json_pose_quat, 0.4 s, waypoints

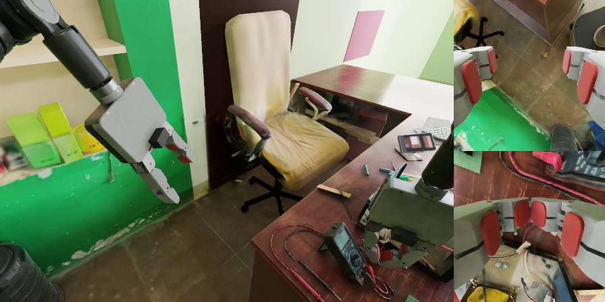R 388 -415 17, 0 -1 -100, 54 84 0, 8. L 501 125 216, 18 -33 -93, -93 24 -27, 106. Base. Camera 73 2 607, 82 0 -58, 0 -100 0
{"right": {"position": [0.388, -0.415, 0.017], "rotation": [0.003, 0.282, 0.960, -0.003], "gripper": 0.008}, "left": {"position": [0.501, 0.125, 0.216], "rotation": [0.027, 0.585, -0.788, 0.191], "gripper": 0.106}, "base": [0.000, 0.000, 0.000]}

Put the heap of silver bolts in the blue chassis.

{"right": {"position": [0.392, -0.418, 0.065], "rotation": [0.004, 0.258, 0.966, -0.004]}, "left": {"rotation": [0.027, 0.584, -0.788, 0.192]}}
